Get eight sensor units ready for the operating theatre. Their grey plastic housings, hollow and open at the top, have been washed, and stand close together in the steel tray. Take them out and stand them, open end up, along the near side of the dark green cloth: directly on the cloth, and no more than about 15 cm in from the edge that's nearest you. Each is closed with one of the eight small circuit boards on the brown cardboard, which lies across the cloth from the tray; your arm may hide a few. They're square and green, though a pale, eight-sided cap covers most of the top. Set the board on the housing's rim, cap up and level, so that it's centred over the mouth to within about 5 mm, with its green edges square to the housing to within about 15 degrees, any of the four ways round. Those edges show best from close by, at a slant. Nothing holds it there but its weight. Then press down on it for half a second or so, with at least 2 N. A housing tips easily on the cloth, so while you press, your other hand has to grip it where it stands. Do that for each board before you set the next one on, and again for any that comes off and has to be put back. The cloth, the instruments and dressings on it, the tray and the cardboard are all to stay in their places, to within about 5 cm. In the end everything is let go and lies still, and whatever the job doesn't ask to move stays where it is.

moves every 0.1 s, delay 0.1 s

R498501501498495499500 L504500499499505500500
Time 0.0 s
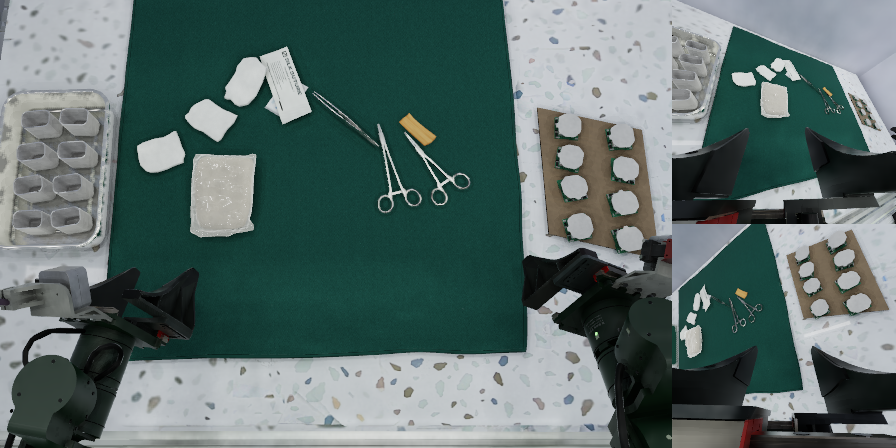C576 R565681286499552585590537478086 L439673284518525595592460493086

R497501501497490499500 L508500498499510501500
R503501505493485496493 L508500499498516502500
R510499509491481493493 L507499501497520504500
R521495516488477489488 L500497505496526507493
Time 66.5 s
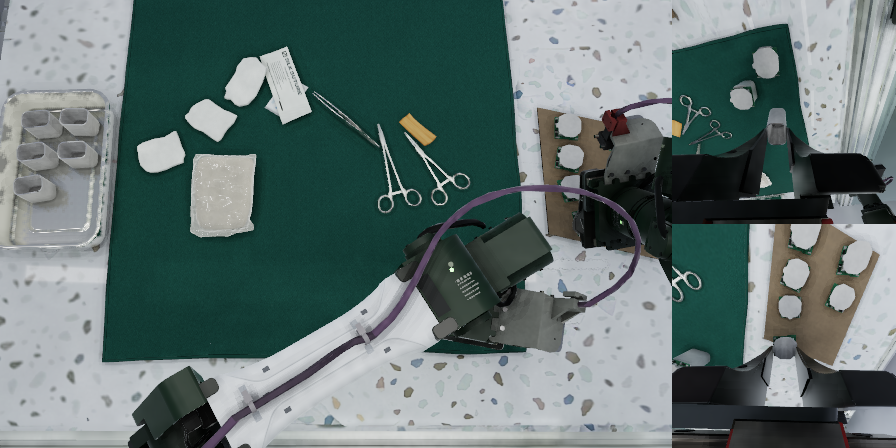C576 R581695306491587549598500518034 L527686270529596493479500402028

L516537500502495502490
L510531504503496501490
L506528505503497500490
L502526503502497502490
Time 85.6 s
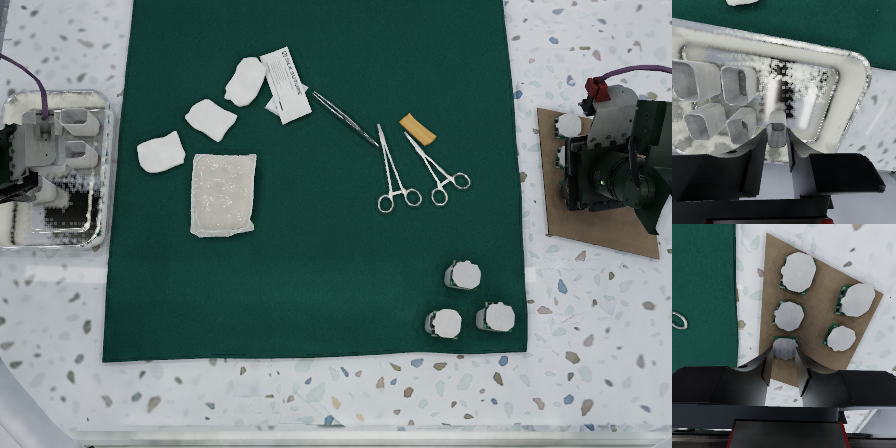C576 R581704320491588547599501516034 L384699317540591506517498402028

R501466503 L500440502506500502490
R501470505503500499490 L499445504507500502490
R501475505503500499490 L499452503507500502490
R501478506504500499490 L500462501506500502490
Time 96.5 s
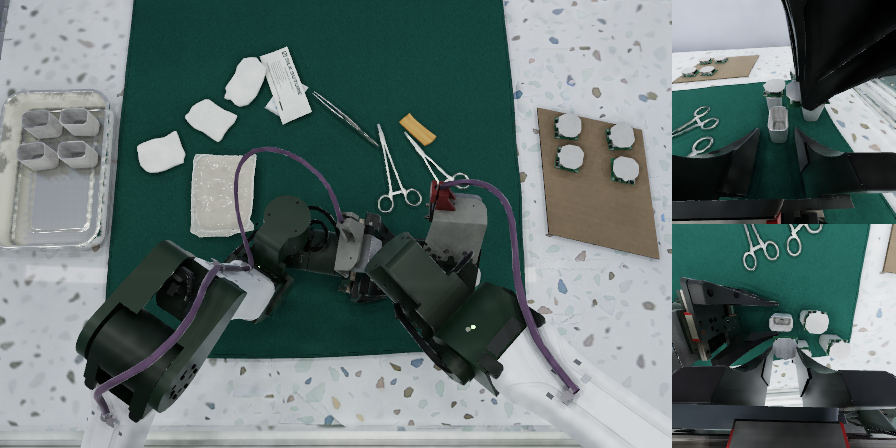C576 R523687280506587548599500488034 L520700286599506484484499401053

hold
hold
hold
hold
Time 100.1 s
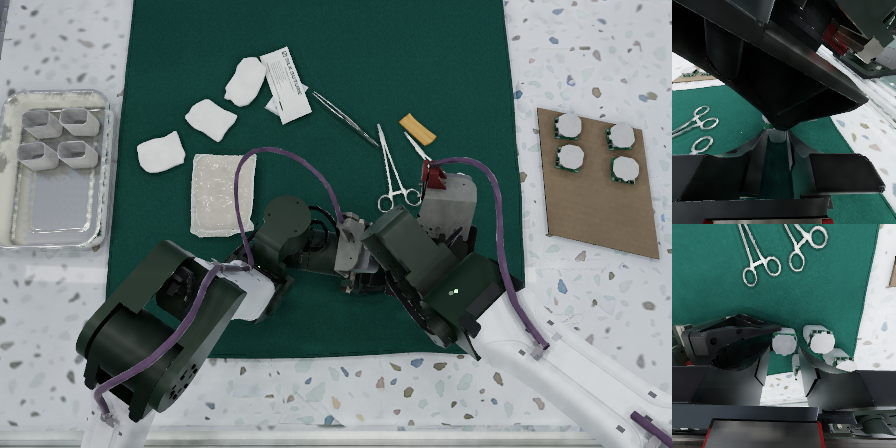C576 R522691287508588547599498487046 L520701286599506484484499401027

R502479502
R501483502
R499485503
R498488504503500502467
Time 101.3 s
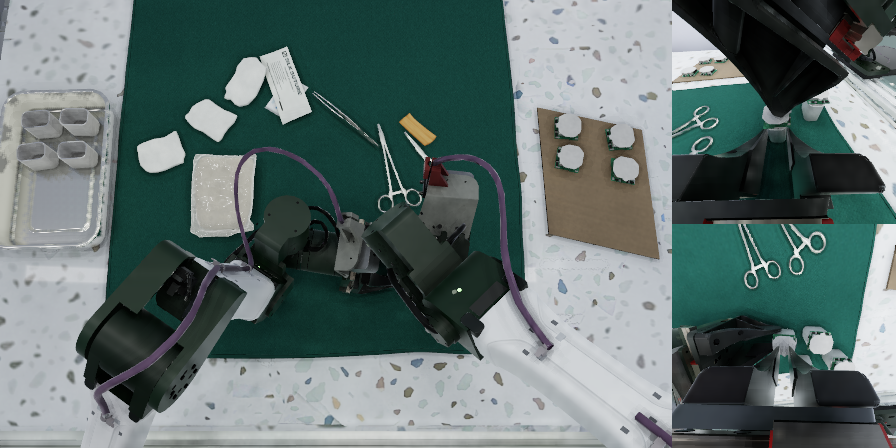C576 R523691288507587548599499487013 L520701286599506484484499401027

R500507501500500500500
R500507501
R500507501
R500506501
R500507500
R500507500
R500506501
R500506500
R500506500
R500506500
R500506500
R500506500
R500506500
R500506500
R500506500
R500506500
R500497501
R500488501501501501500
R502472500501500502500 L500500500500500500537
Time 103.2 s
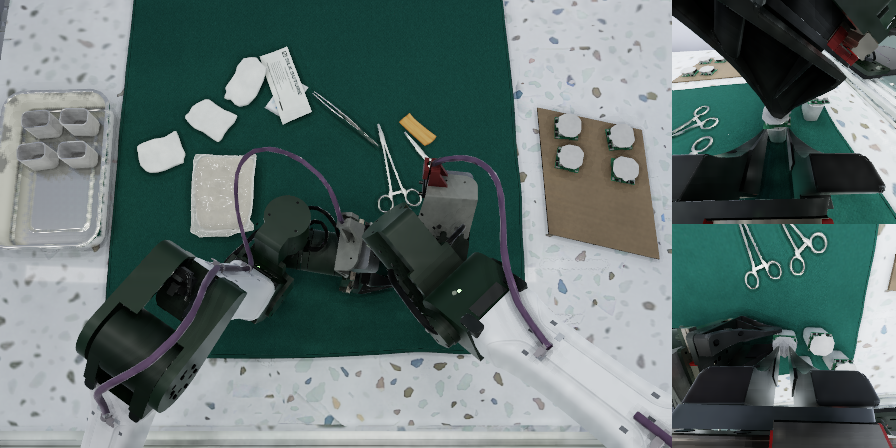C576 R523692288507587548599499488013 L520701286599506484484499401027

R505457499502499502500 L500500500500500500537
R524447495502498502500 L499493501502500501531
R541442492504497502500 L497485503505500501500
R562459501502498501506 L492478505507500503500
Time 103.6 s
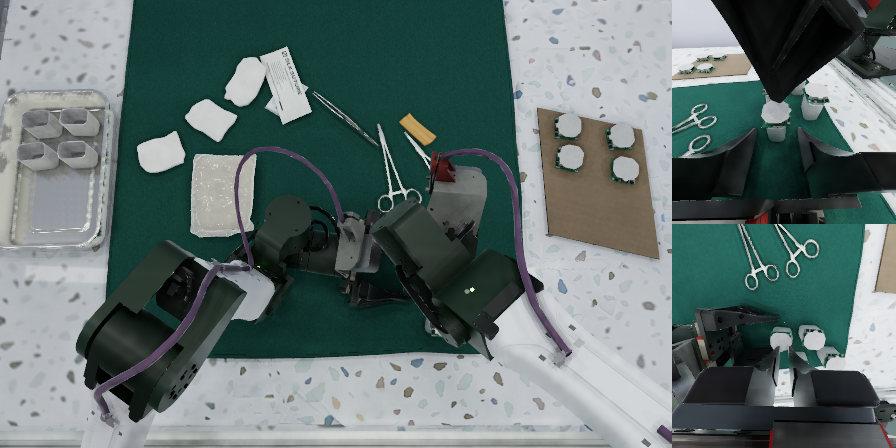C576 R526685288506587549599500488013 L520702285598507484484497401063

R574481510499498498506 L488468508509500504500
R577505524496498497514 L483464511510500507500
R572516535496496497510 L479469510509500510500
R565515544499495500516 L477478508506500514500
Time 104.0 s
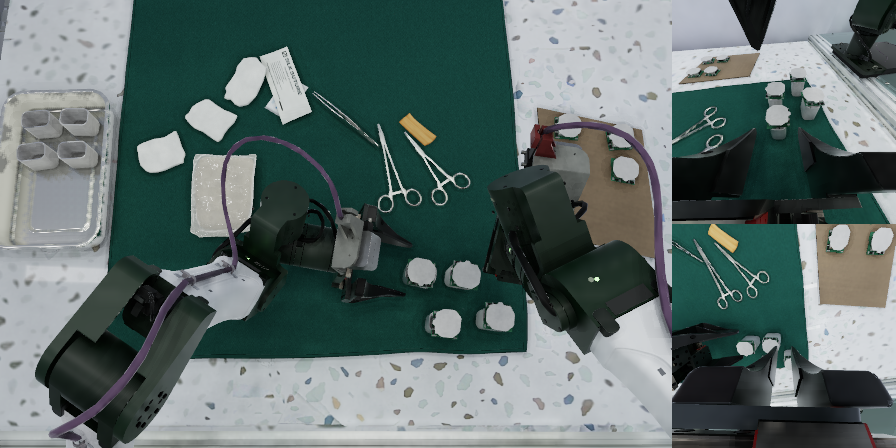C576 R550678293510587549598499482024 L517694287598514484484501401063

R561514550501494501510 L477483508504501517500
R560512554502494501517 L479482511504500520500
R560506559505495502511 L478479512504500522500
R559503564507495502513 L472476511505500525500
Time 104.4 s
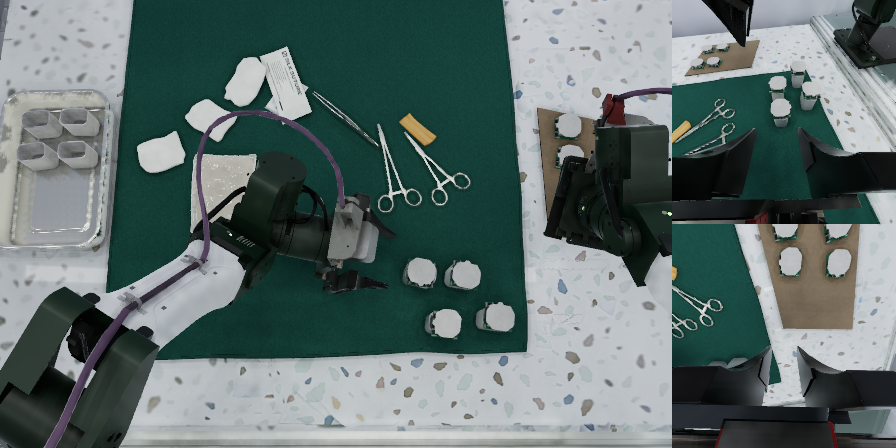C576 R574687304512590542598497478043 L511690289594529484483501401063

R559505563508496502507 L465475511505501527500
R550510554507495501506 L446479516505499528500
R541514546507495502500 L428484520505498527500
R527510534506496501500 L413490522504497525494
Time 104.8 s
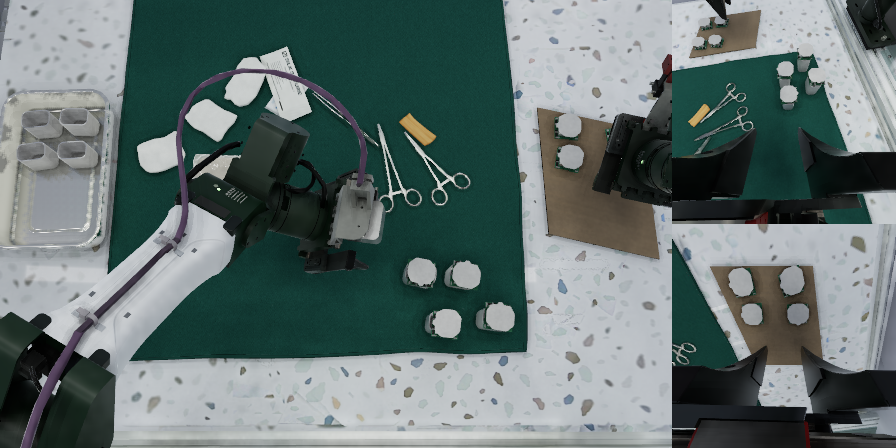C576 R594695319512590543597498477053 L503684295585551487484502401063

R519504528506496501500 L406493524504496522494
R510494522507497500500 L407493524504497519493
R504487519507497500500 L410494525504498518500
R501485516507498500500 L412495526504499517494
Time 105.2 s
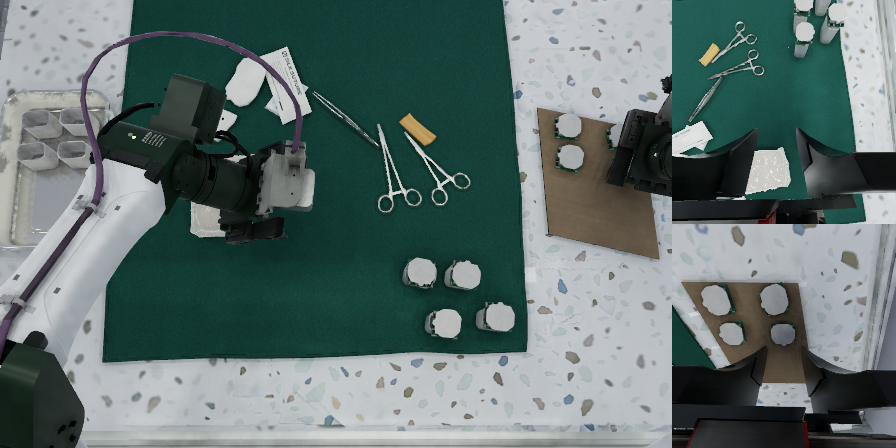C576 R600701323511590542598498478054 L475682304573568495493501400057

R500485515506498500500 L413499527503499517500
R500485515506499500500 L413504526501498517494
R500486514505499500500 L412505525499498518500
R500487512505499501500 L412503526499497517495
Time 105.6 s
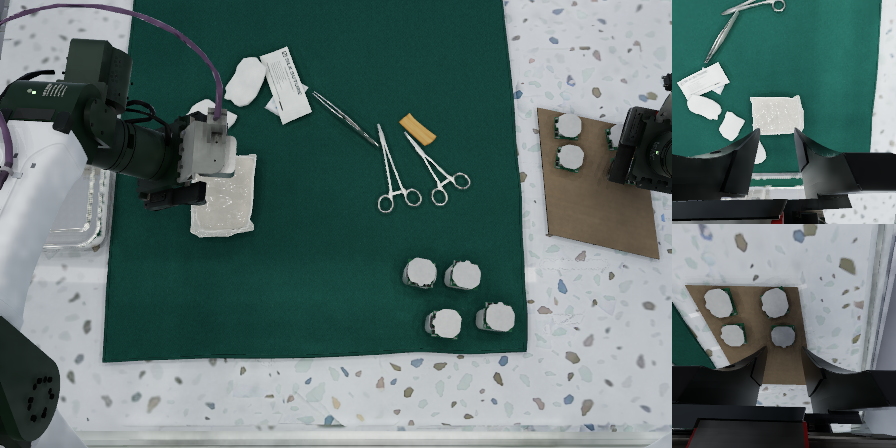C576 R601700325511589544598499479054 L447681315561579503499505400050

R499492507503499501500 L412502526499497517500
R499497502 L414507523498498516495
L416511521498498515500
L428519515497499511500
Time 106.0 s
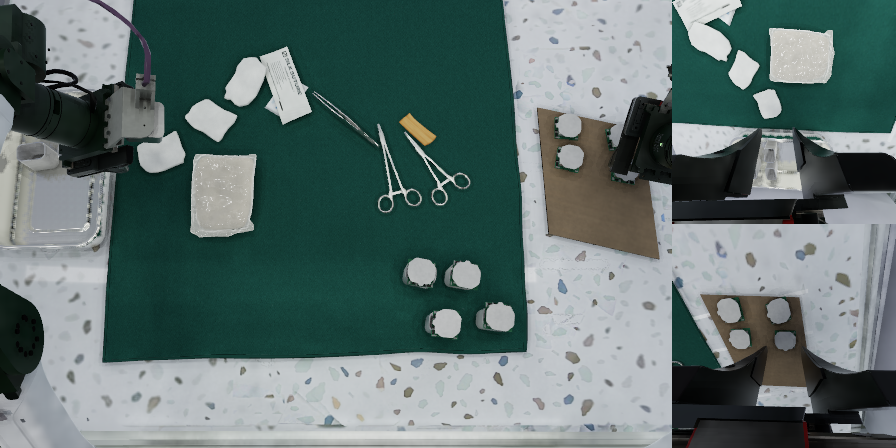C576 R600697327510588547598500480054 L420683326547588509505507400045

L438525510496500508500
L455523505496501504500
L468518504497502502500
L483509500498502501500
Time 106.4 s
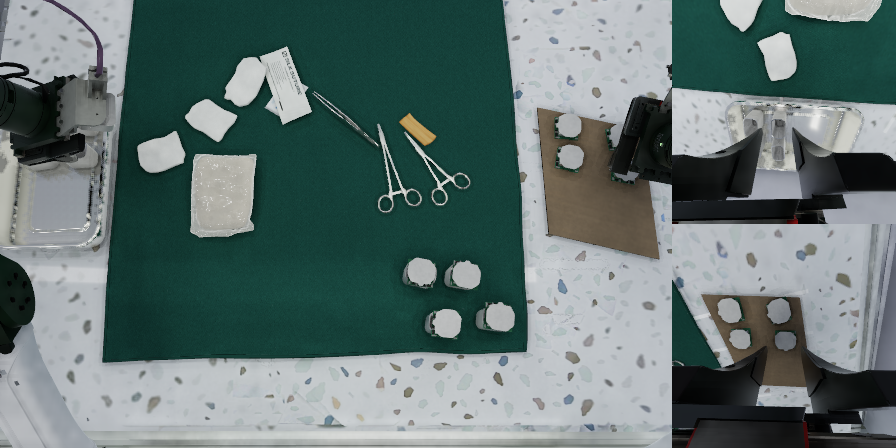C576 R600697327510588547598500480054 L401690331540591509508506400044

L493502498
L498498497
L499497498
L499497498
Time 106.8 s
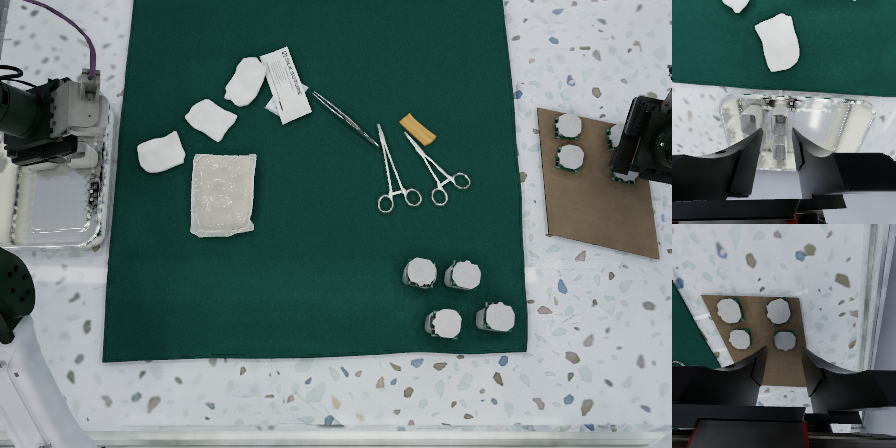C576 R600697327510588547598500480054 L398692332539592507507505400044

L499497498
L499497499
hold
hold
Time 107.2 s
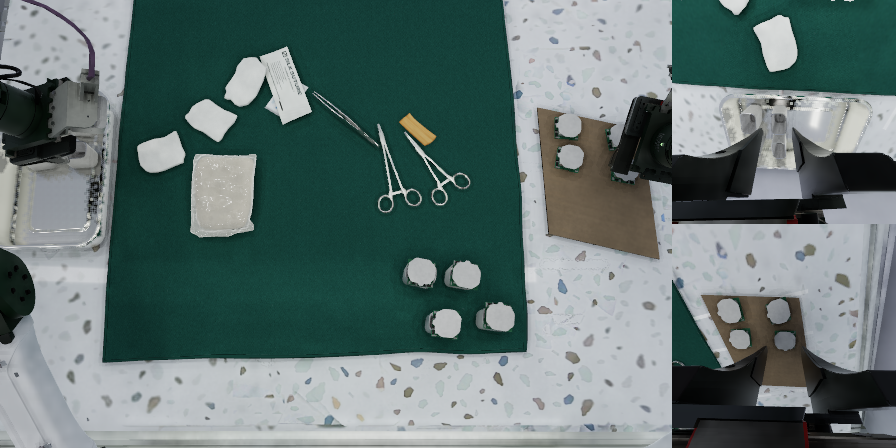C576 R600697327510588547598500480054 L398691331539592507506505400044

L499503499
L499504499
L499503500
L499502500
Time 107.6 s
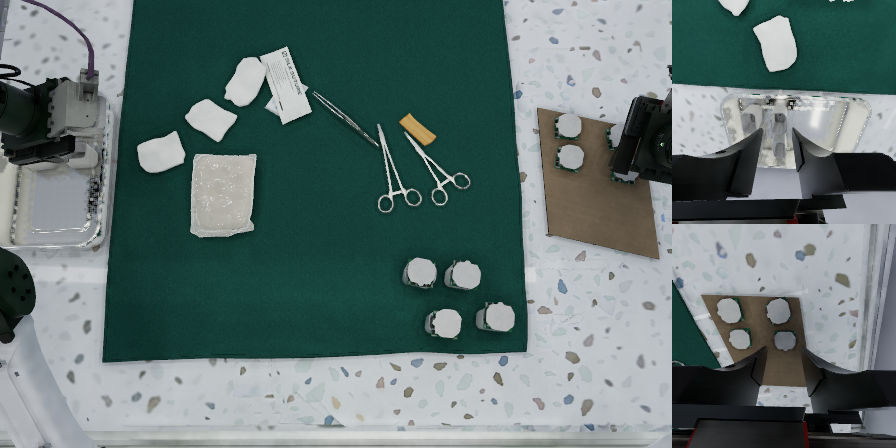C576 R600697327510588547598500480054 L398691331539592507506505400044

hold
hold
hold
hold
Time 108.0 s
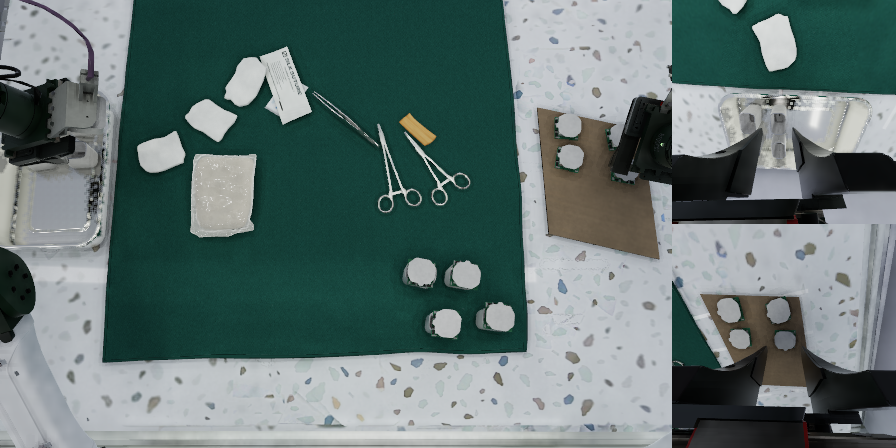C576 R600697327510588547598500480054 L398692331540592506506504400044

hold
R501506502501501499500 L500508500501501500500
R502513503502502499500 L500516500
R502520502 L500523500
R501527499500502500500 L500520503
R500528495 L499508507504501501500
R500524495497502501500 L498500507505501501500
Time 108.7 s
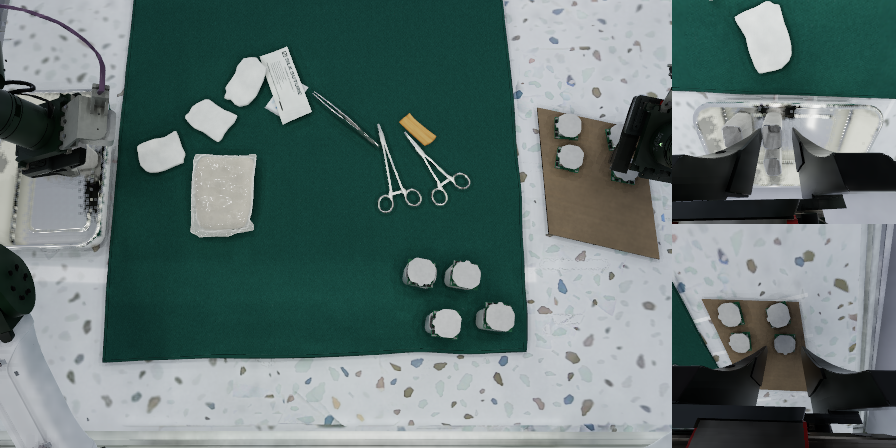C576 R601698328510586550598500480054 L399701329541591502506500400044

R500523495497502501500 L498493507505501501500
R499522494496502501500 L499493505504501501500
R499522494496502501500 L499493503503500501500
R499522493496502501500 L500493503
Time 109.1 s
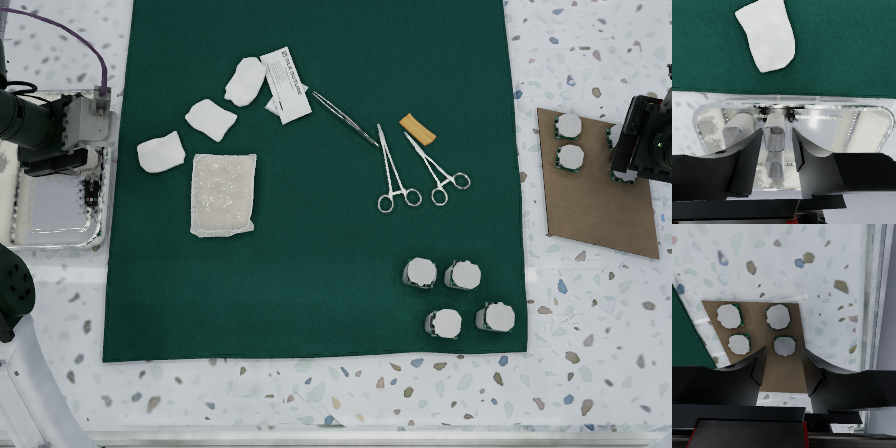C576 R601699329511586551598500480054 L398701330540591504505502400044

R499520493496502501500 L500493502
R500513494497502500500 L500493501
R501504499500501500471 L500493501502500500471
R501499501501501499471 L500492501502500500471
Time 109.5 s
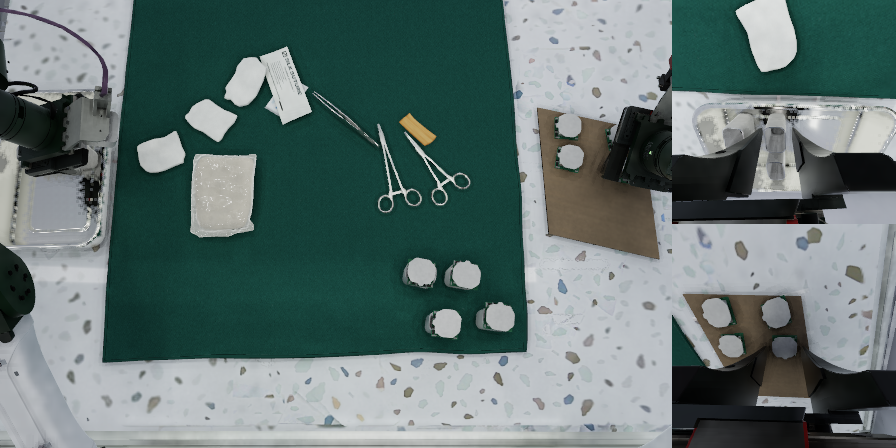C576 R601704327510588547598500478050 L398702330540591504505503400040

R500499500501500500479 L500492501502500500479
R500499500500500500491 L500495501501500500488
R500499500500500500491 L501498500500500500488
R500499500500500500491 L501501500500500500488
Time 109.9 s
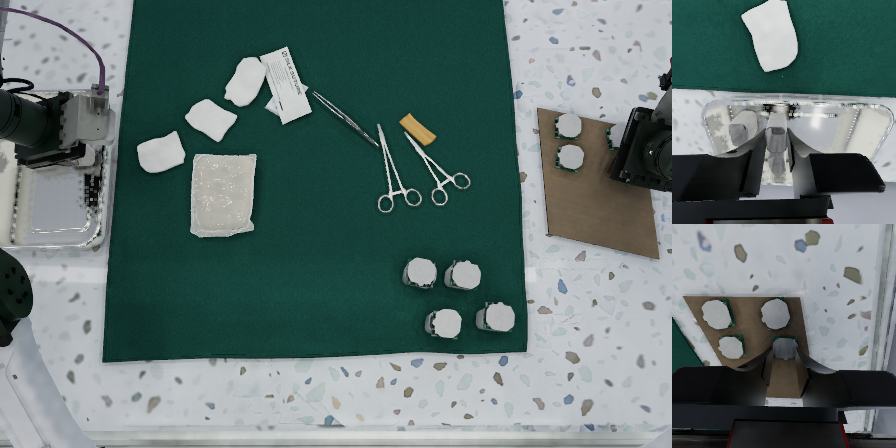C576 R601704327511587547598500478034 L398699331540592506505505400028

R500492500 L500493500501500500490
R500485500 L500484501503500500490
R500476500 L500470500505500501490
R500468500 L501459500507500501490
R500467500 L501457498507500501490
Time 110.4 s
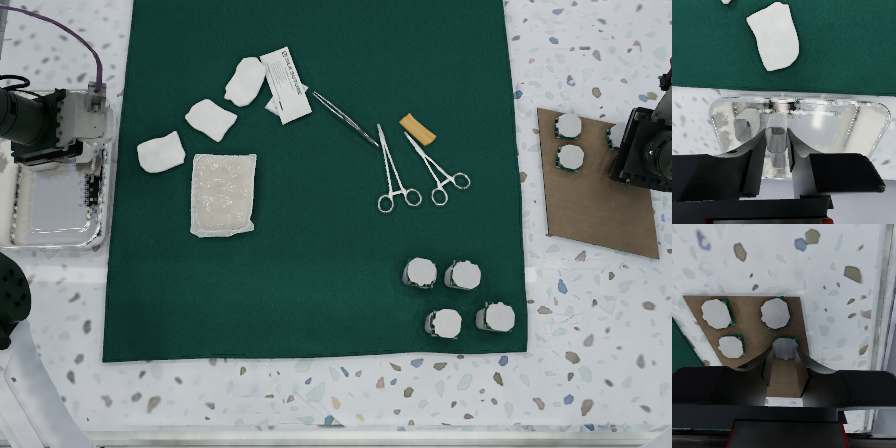C576 R601704327510588546597500478034 L398696332539592509505508400028

R501465503 L502461496505500501490
R501468505504500499490 L502476495
R501472505504500499490 L502488495
R501475506504500499490 L502495497
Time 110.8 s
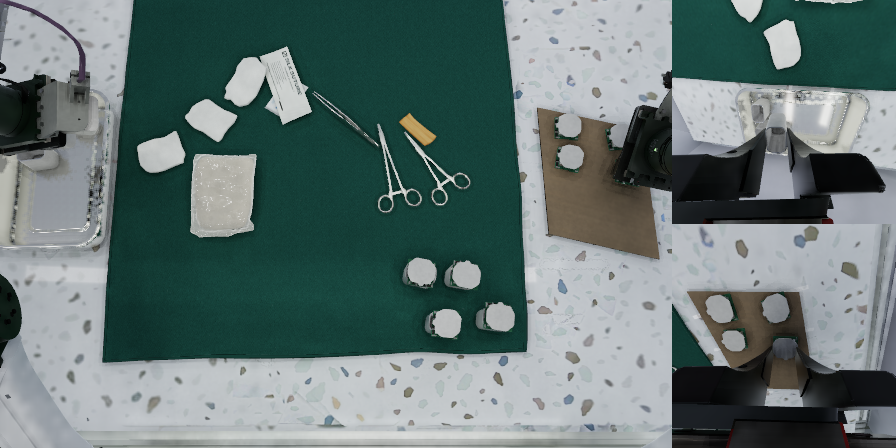C576 R600701326510589544597500478034 L398684331537592516505515401028

R501476506504500499490 L501496500
R501476507504500499490 L500497501
R501476507504500499490 L500497502
R501478507504500499490 L500498502
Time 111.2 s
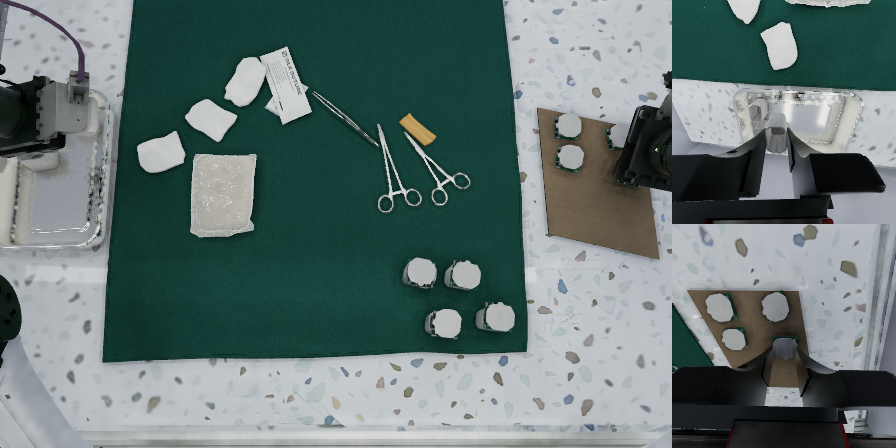C576 R601700326510589544597500478034 L398683330537592514505514401028

R501484505503499499490 L500498503
R500494501 L500499502
R499503499
R499506498 L501505500
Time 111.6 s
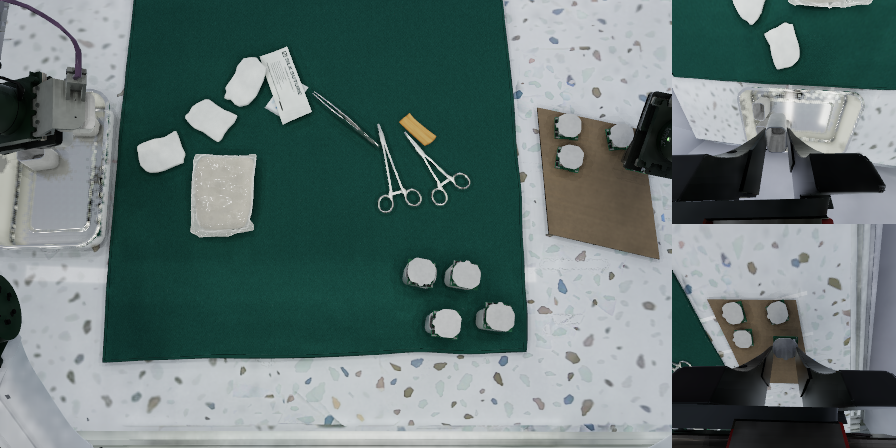C576 R601694328511587548597500477034 L398681331537592516505515401028

R499505499 L501506499
R499505499 L501505500
R499505500 L501506500
R500505500 L501506500
R500504500 L501506500
R500504500 L501505500
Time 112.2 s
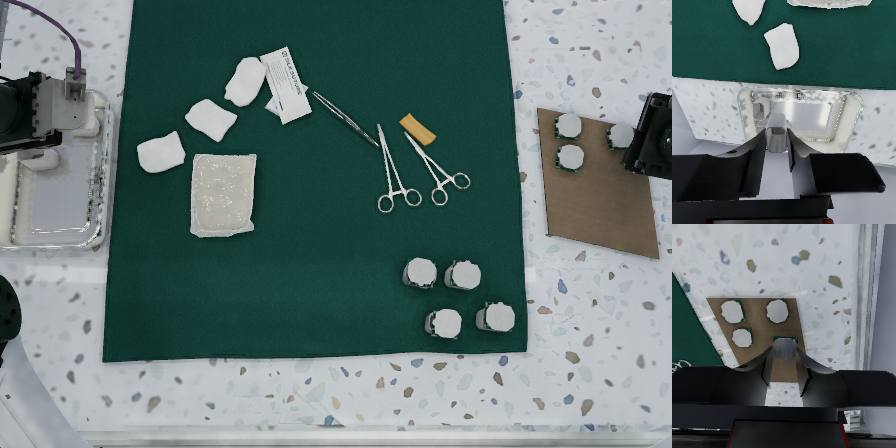C576 R601694327511587548597500477034 L398681331537592515505515401028

R499504500 L501504500
R500504500 L501502501
R500504500
R500504500
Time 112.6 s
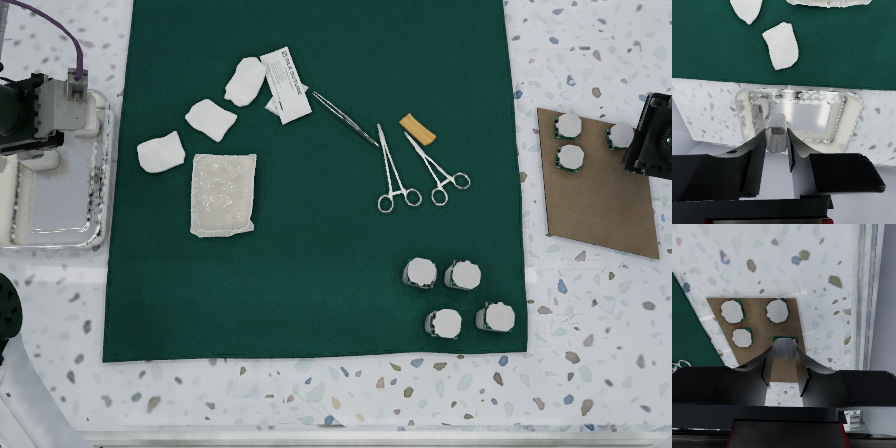C576 R601694327511587548597500478034 L398683331537592515505514401028

R500503500
hold
hold
hold
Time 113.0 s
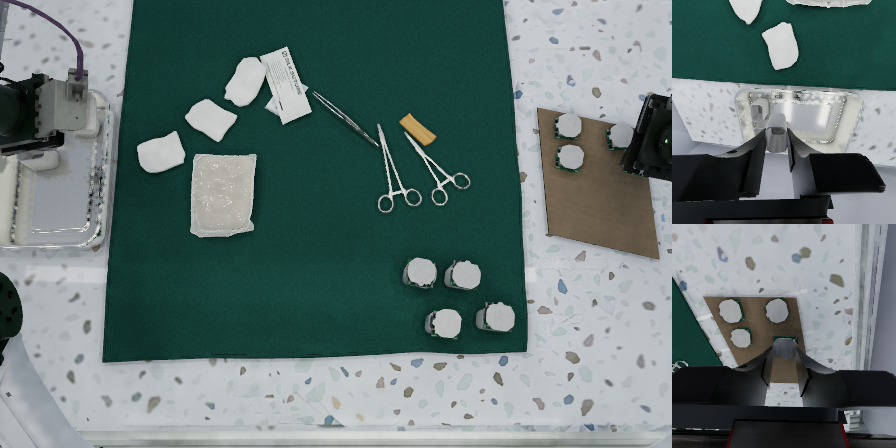C576 R601695327511588547598500478034 L398683331537592515505514401028

L504494499503500500490
L508488498504500501490
L519484491505500501490
L529473486506500501490
L547465478507501501490
L562463475507502501490
